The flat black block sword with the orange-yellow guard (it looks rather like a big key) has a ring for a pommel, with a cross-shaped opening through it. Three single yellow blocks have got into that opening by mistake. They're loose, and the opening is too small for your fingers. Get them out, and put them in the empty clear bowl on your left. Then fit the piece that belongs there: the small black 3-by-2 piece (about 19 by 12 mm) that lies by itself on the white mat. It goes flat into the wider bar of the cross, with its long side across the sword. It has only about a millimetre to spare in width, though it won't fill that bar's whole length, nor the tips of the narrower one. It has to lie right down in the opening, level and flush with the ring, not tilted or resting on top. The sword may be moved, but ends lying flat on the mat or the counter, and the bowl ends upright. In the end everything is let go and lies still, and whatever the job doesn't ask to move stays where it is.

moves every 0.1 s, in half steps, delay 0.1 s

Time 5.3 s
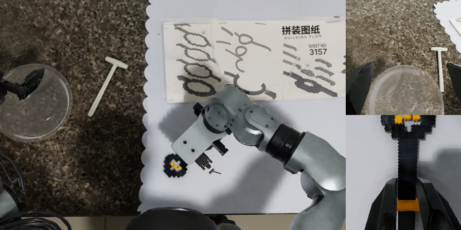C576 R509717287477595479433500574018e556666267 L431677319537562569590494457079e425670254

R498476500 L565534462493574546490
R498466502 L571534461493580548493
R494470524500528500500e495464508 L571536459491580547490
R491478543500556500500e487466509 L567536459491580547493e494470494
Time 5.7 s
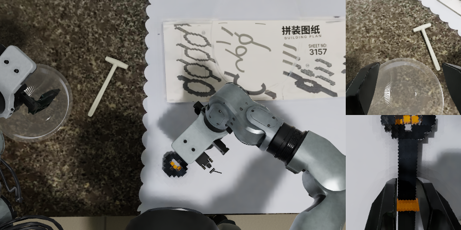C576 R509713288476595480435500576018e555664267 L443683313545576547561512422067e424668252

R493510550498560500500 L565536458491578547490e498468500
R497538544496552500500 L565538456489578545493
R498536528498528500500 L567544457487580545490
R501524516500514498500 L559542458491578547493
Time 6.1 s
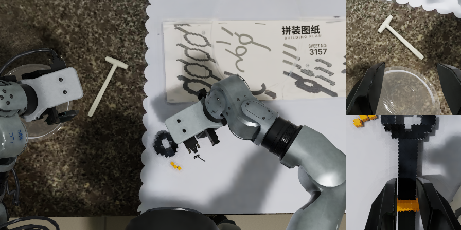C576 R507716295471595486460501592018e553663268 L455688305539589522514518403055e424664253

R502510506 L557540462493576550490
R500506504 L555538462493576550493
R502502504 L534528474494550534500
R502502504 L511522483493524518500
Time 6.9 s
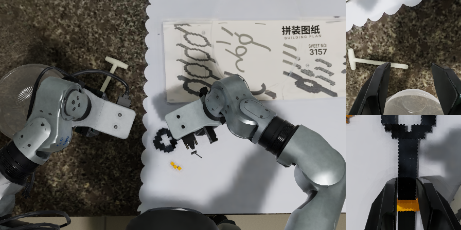C576 R507717295471595487462501592018e552664269 L465695298517598504464510407045e428660259

L504494504
L502496502
hold
hold
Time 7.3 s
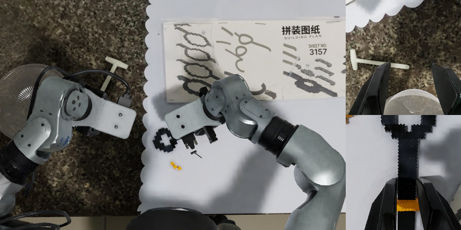C576 R507717295471595487462501592018e552664269 L465695298518598504464511407045e428660259

hold
hold
R500502500500500500514
R500500500500500500510
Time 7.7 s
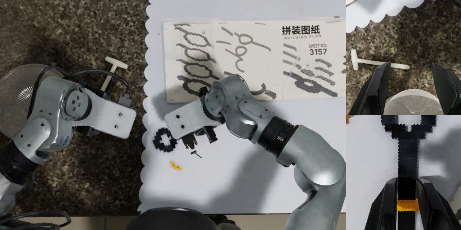C576 R507718296472595487462501592020e552664269 L465695298518598504464511407045e428660259

R500500500500500500506
hold
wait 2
R500470500500512494500
R502438500501524488500
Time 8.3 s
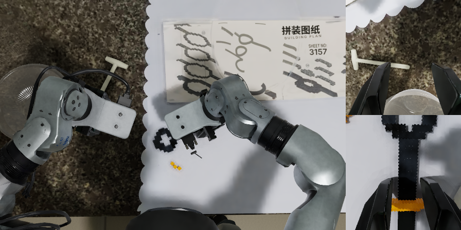C576 R507717296472595487463501593028e553663269 L465695298518598504464511407045e428660259

R543438487501532484500
R584458472499534484500
R621482462499534482500 L540518477499516508494e511484511
R623492457499530484500 L577538453497530514494e530484530
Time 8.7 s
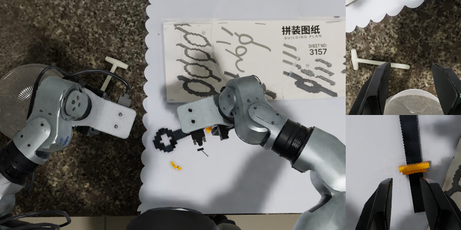C576 R521709294483598495484502599028e560656264 L467695298518598505464512408043e430660260

R627498457499530484500 L605556433494542522488
R627500457501530484500 L603566427492542524491
R627500459501528484500 L601558433496542524488
R629500461501528484500 L598554441500540524493
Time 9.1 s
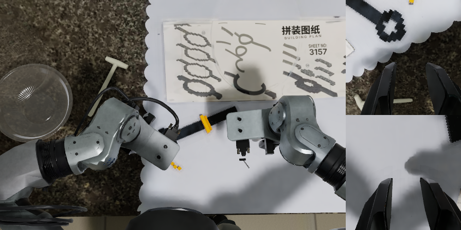C576 R546709287493600498506502600028e571652252 L487704285507600497438502422028e441659268

R611514468501520488500 L584554452503530518493e603496543
R596526475501514490500 L567554463503520514500e592498527
R555522488500506494500 L532536476499506510500
R526508498 L511520491500500506500
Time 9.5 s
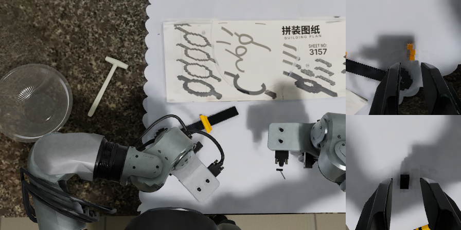C576 R563713282499600498517502599028e576650243 L501713276498600497425497434022e455660275

R506500502 L496504504
hold
hold
hold
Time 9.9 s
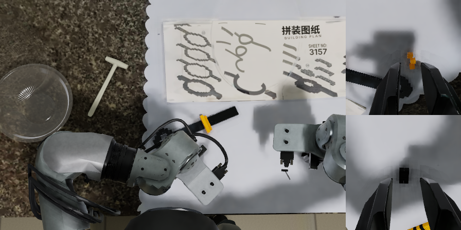C576 R563713283499600499516501599028e576650242 L500713277497600498427496432022e457660275

hold
hold
L500508500
L498518498
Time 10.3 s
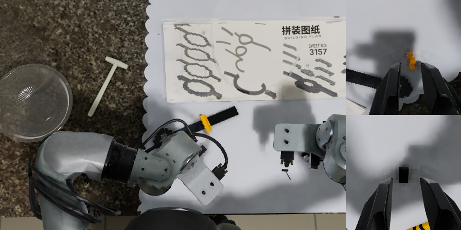C576 R563713283500600499516501599028e576650242 L500713277497600498427496432022e457660275

L498522498
L498522500
L500514500
L500508500
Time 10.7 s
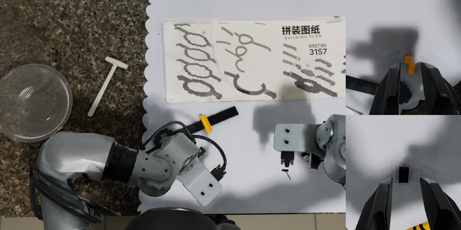C576 R563713283500600499517501599028e576650242 L499717277497600498427496432022e457662275

hold
hold
hold
hold
hold
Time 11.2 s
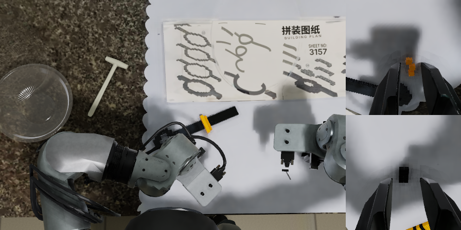C576 R563713283500600499517501599028e576650242 L499717277497600498427496432022e457662275

hold
L500500500500500500494
L500500500500500500494
L500500500500500500489
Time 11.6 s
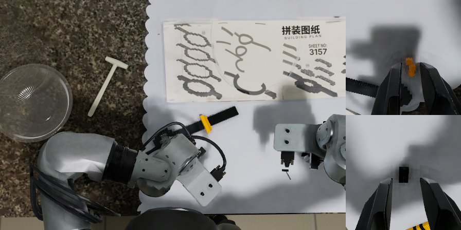C576 R563713283500600499517501599028e576650242 L499717277497600498427496432018e457663275

L500500500500500500491
L500500500500500500493
L500500500500500500495
L500500500500500500495
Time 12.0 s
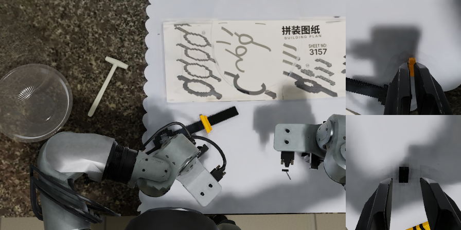C576 R563713283500600499517501599028e576650242 L499717277497600498427496432005e457662275

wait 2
L500500500500500500504
L500488500
L500476500
L490446505504500502500
L477424510508500505500
L436432528510500505500
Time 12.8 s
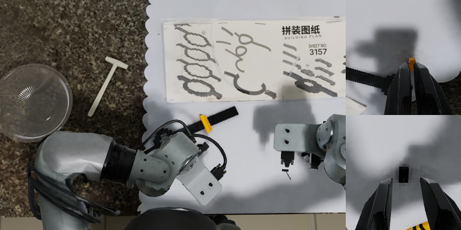C576 R563713283500600499517501599028e576650242 L499711278496600501426498432005e455659274

L403452537510500505500e407444457
L380466548510502507500e392454440
L383472542508506507500
L383478544506506506500
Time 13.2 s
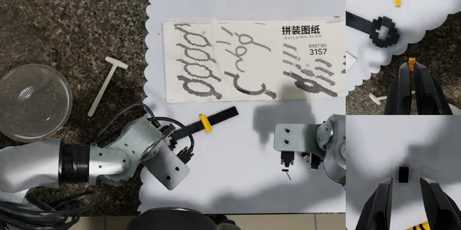C576 R563713283500600499517501599028e576650242 L481702286493599509428501430005e441650267

L380474552510506507500
L380482556511506509500
L376490557511506509500
L374504557511504509500
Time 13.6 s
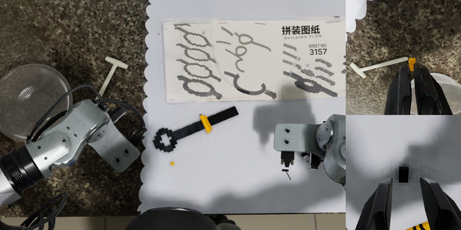C576 R563713283500600499517501599028e576650242 L460698295490598515428503431005e428649256

L372508559512504507500
L372512557512502507500
L370512557512502505500
L411508536508500503500
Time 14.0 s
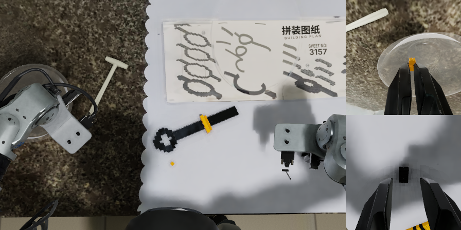C576 R563713283500600499517501599028e576650242 L436700307486596523426505433005e425651252

L455502515
L492500501
hold
hold
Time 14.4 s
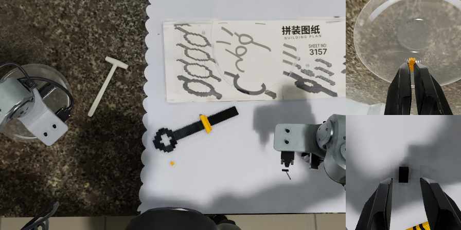C576 R563713283500600499517501599028e576650242 L431701309485596525425506434005e425652252

hold
L496548498
L492596495500496498500
L490590497
L498554504
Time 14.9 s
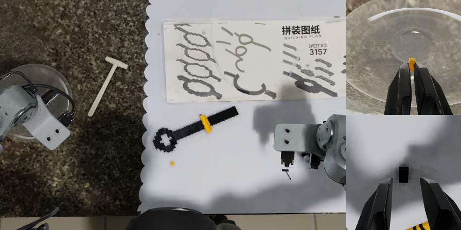C576 R563713283500600499517501599028e576650242 L430713307486596523427506432005e425654253

L500518506504500500518
L498506502502500500518
L500500502502500500512
hold
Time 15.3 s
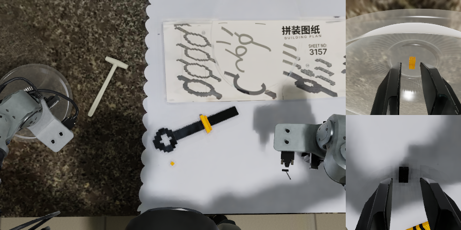C576 R563713283500600499517501599028e576650242 L430716308487596524427507433021e425656253

hold
hold
hold
R504504496 L504444500
R508510495500502500500 L508390503
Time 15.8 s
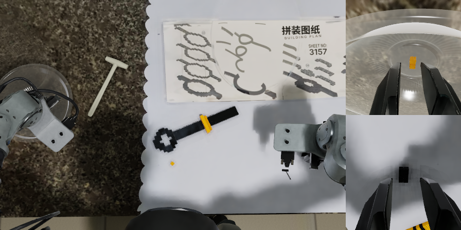C576 R563713282500600499517502599028e576650242 L429714308485596525427506432021e425655253

R508520495 L551382488496498496500
R504530498 L588412468490498493500
R500522498 L624460447485496491500
R496512498 L643486438485496489500
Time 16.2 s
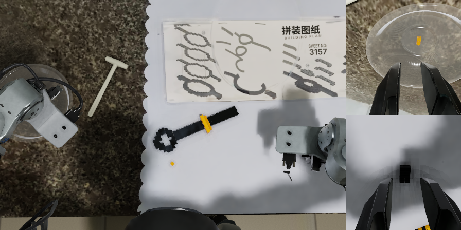C576 R565716282500600499517501598028e576651242 L438698306485596523428505431021e425651252

R498504498 L649508432483494489500
R498504498 L649514432483494489500
R496504498 L645526432483492489500
R496504498 L639532434483490489500
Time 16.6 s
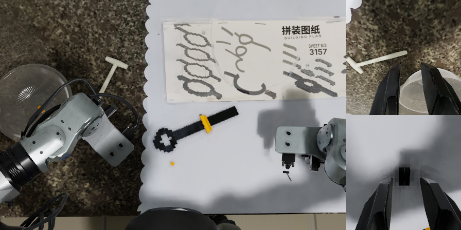C576 R565717282500600499517501598028e576651242 L463699295490599512429502430021e430649258

R498502498 L637538435483488489500
L633540437483488491500
L608552447486488493500
L587560460490488493500
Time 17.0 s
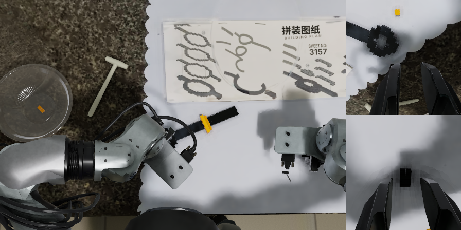C576 R565717282500600499517501598028e576651242 L488707283495600501430497429021e445652270

L545550481494490496500
L520536495498494498500
L502522504
L502520502
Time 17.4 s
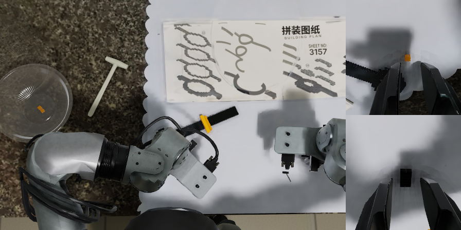C576 R565717282500600499517501598028e576651242 L496715278497600497433496425021e454658274

L502508504
L504502504
L504500502
hold
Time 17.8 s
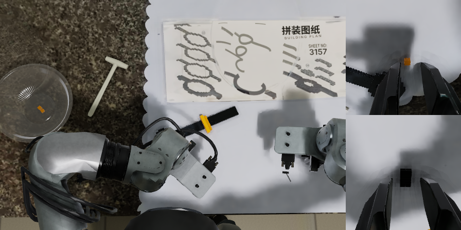C576 R565717282500600499517501598028e576651242 L496717279496600497434495425021e455660275

hold
L508498501502500498495
L512498501502500498495
R500500500500500500494 L510498501502500500489
R500500500500500500494 L506498502502500500490
R500500500500500500488 L502498502500500500492
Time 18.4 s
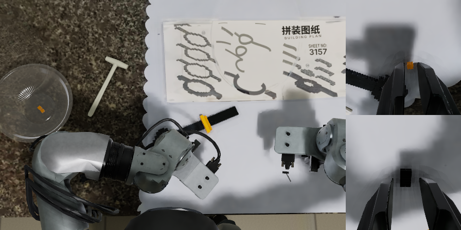C576 R565717282500600499517501598023e576651242 L497717278497600497434496425008e456660275

R500500500500500500488 L502498502500500500495
R500500500500500500489 L502498502502500500495
R500500500500500500492
R500500500500500500494
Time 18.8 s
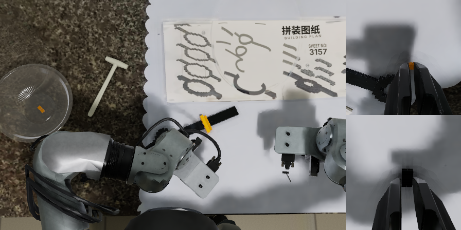C576 R565717282500600499517501598010e576651242 L497717279496600498434496425005e456660275

R500500500500500500494 L502498502500500498504
R500500500500500500495
R500500500500500500504
R500476500500472500500 L500486500
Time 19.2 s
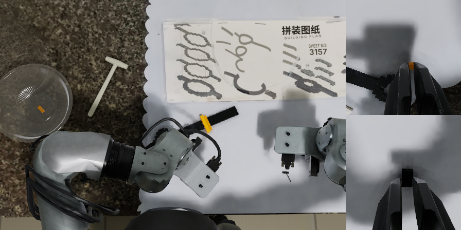C576 R565717282500600499517501598010e576651242 L497717279497600498434496425005e456659275

R500454500498442498500 L500474500
R472452504498418494500 L483446507504500502500
R443466508498412494500 L465426510508500507500
R413482512498412494500 L420432526510500507500
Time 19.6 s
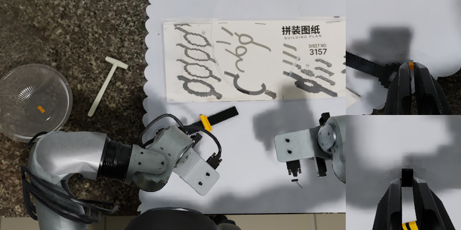C576 R560710282501600498480502598010e576650243 L495708282496600503435500424005e451655273

R401492513498412494500 L389452538510502507500
R395498515498414494500 L364468549509502509500
R397498515498416494500 L368470551511508511500
R397498517500416494500 L364478555511508511500
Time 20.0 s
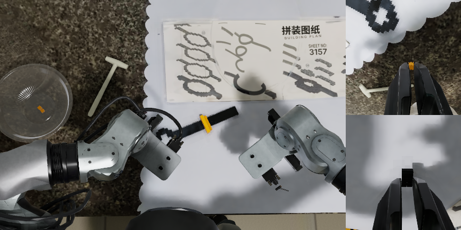C576 R544710283503600497438505578010e572652251 L476701289493599509436503423005e438649265

R399498517500416494500 L362486558511506509500
R401498517500416494500 L359500560511506509500
R403498517498418494500e419490563 L358514558511504509500
R403498517500418494500e410482558 L357520560511504509500
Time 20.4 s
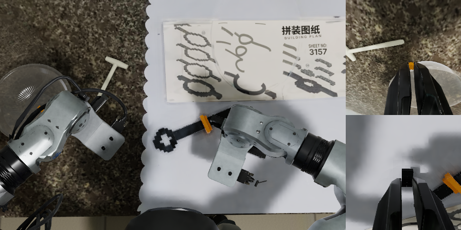C576 R525710286506600498407506537010e561655263 L452698300489598518435507424005e427649254

R405502515498418494500 L355520560511502509500
R401506509494418494500 L403514537508502505500
R401502517496418494500 L451508515
R412510520500434496500 L492506499
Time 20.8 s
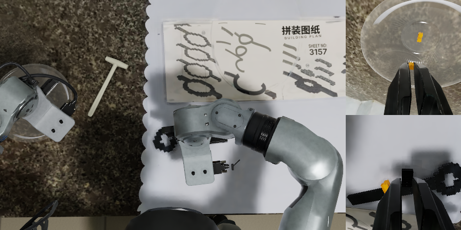C576 R507710287509600501401509486010e544654271 L432700309485596525433509426005e425651252

R424520521500452498500e392504502 L496506498
R461514517502476498500e436498498 L498506496
R489504513504490496500 L498506496
R507500511 L500506498
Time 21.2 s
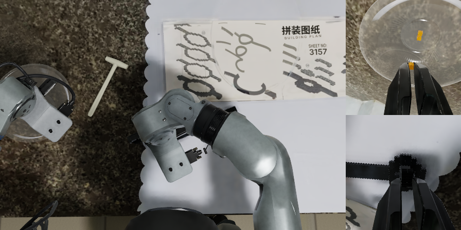C576 R494713290510600503409510460010e527655273 L431700309486596525433509427005e425651252

R504498506 L500504498
R502498504
hold
hold
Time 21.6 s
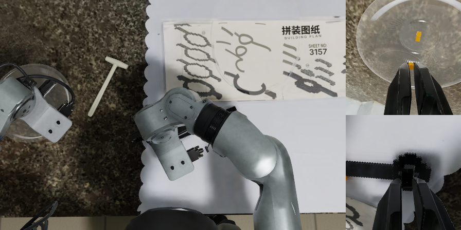C576 R495713290510599503409510460010e527655273 L431701309486596525433509426005e425651252

hold
hold
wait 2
L481548511
L460596521500496500500
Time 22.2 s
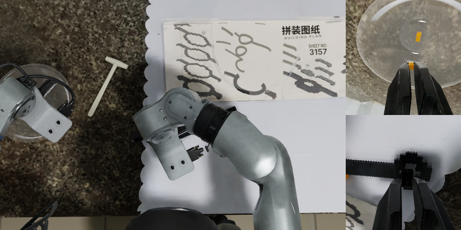C576 R495713290510599504409511460010e527655273 L431703309487596525433510426005e425653253

L459590517
L473552512
L488516505504500502517
L494506504502500502517
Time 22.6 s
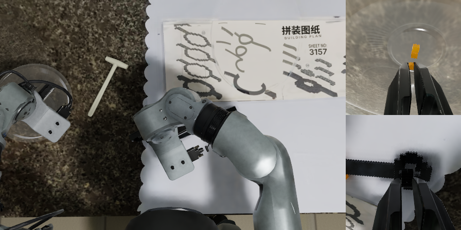C576 R495713290510599504409511460010e527655273 L427715311487596524435510425007e426656255

L494500502502500502512
L494500500
L494500500
L494498500
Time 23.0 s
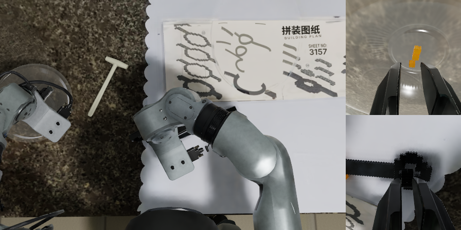C576 R495713290510599504409511460010e527655273 L427716311487596525435511425021e426656255

L494498500
R500508502500504500500 L496456500
R500514504500508500500 L498412500
R500512502498508500500e494496500 L502380502
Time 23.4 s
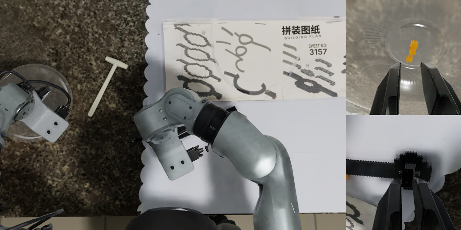C576 R495713290510599504409511460010e527655273 L426712311485596525434509425021e426655255

R502508502e496492500 L510378501
R502504500 L508422499
R498504496 L506464498
L508494499
